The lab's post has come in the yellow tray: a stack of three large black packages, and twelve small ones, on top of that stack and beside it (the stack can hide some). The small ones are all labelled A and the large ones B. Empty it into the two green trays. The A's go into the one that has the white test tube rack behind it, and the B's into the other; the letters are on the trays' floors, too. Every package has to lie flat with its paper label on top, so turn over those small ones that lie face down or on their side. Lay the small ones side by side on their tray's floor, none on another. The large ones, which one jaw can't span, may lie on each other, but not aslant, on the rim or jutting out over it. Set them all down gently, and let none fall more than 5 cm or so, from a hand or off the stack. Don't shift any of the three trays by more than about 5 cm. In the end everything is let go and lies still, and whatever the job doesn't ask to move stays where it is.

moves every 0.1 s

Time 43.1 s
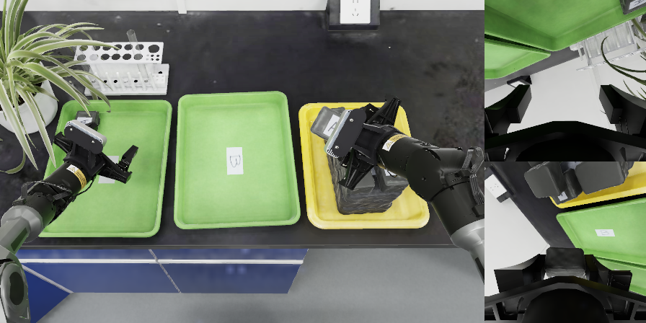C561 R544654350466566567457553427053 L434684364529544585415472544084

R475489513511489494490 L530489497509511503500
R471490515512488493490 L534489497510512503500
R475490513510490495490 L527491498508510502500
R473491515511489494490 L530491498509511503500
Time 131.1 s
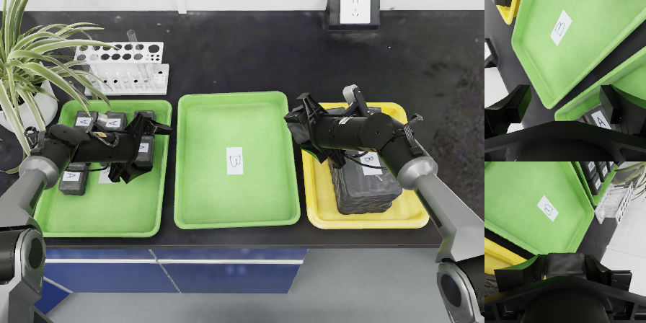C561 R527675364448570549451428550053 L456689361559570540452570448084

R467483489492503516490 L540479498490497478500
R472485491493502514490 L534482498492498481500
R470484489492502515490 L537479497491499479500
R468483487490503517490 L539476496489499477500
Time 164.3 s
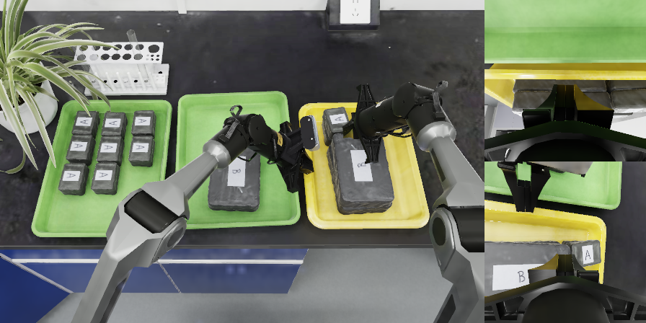C561 R560692374471590532493465593000 L540706358565576504494499600000

R529498495499499501500 L543481490500497488500
R534502491498499501500 L533481494500497490500
R535505487496499501500 L522482497500498492500
R533508483495499502500 L512482501501498494500
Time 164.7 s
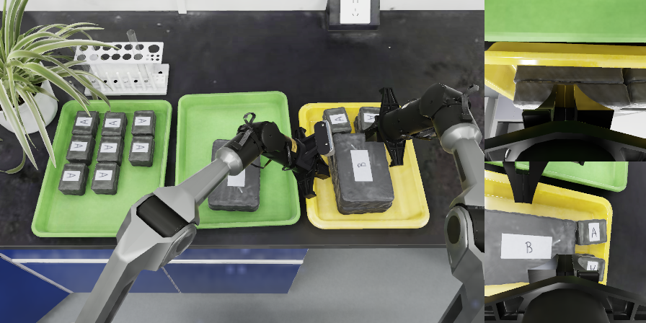C561 R572693371472591529491467594000 L548706355569573503494501600000

R531510482494499502500 L509482502501497495500
R518507487496499503500 L508482502501497495500
R514508486496499503500 L507482503501497495500
R511509486496499504500 L506483503502498496500
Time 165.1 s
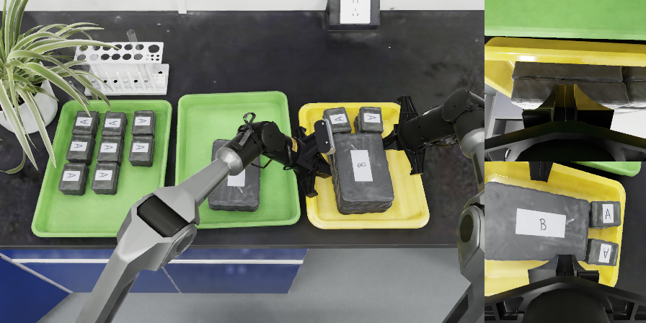C561 R581695367472592526491471595000 L549705356570571504492501600000

R511510485495499504500 L504486502502499497500
R507508488496499504500 L503489501
R504508489497500504500 L502494499
R501509490497500504500 L501499499
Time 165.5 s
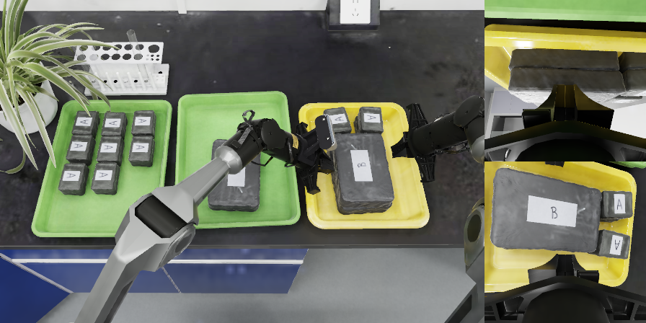C561 R586698363471593523490473596000 L550702356572570506491500600000

R500509491497500504500
R500508493497500504500 L500502499
R499508494498500504500
R499508494497500504500
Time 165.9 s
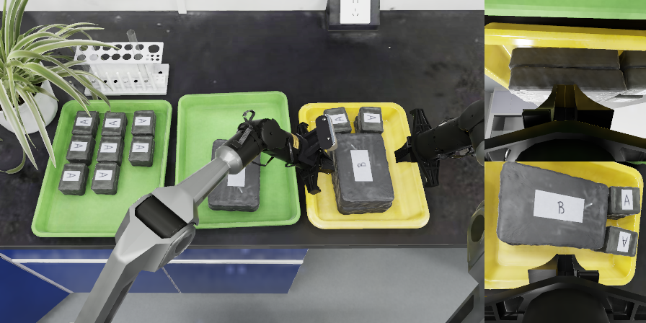C561 R588699361470593522490474596000 L550702356572569506491500600000

R499509494497500504500
R498508495497500504500
R496508495497500504500
R494508496497500504500
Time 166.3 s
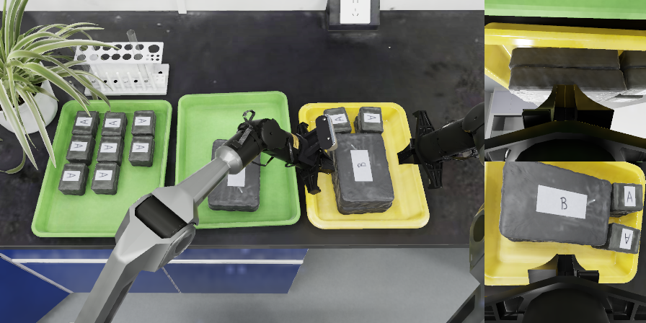C561 R589700361470593522490474596000 L550702356572569506491500600000

R493507496497501504500
R492507497497501504500
R493507497497501504500
R493506497497501504500
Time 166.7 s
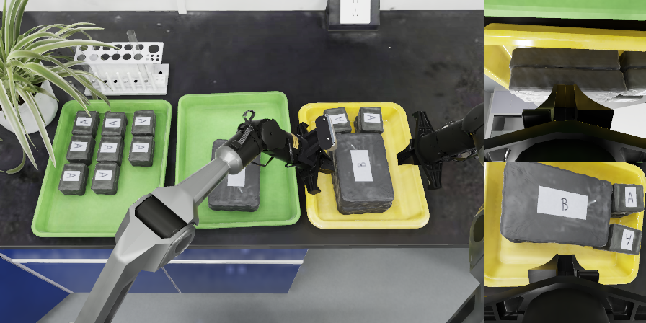C561 R589700360469593522490474596000 L550702356572570506491500600000

R494506497498501503500
R496505498
R497503499
R498501500
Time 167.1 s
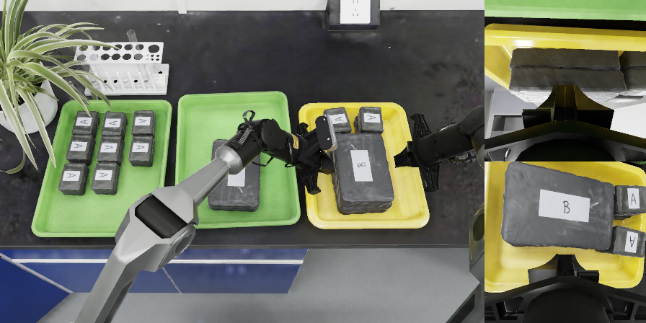C561 R588702360467592520492476597000 L550702356572570506492500600000

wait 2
R499500500500504500500 L500500505507504501500
R499500499500508500500 L500499510514508501500
R499499500500507500500 L500499509513507501500
R500496501501504499500 L500500508508504501500
